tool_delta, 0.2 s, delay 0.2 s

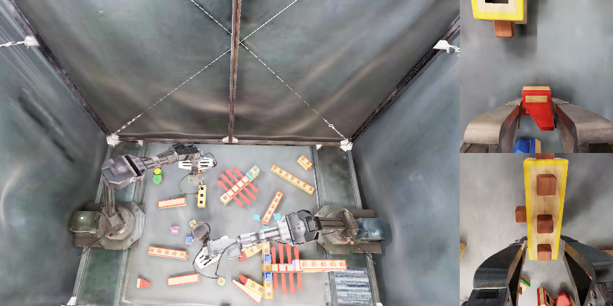R -33 1208 104, 2 100 0, 82 -2 58, 31. L -125 1221 489, 0 100 0, -100 0 -1, 30. Camera 1235, 2 90 43, 100 -2 0

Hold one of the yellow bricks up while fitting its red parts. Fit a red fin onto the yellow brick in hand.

R535488463515520488469 L500500500500500500470
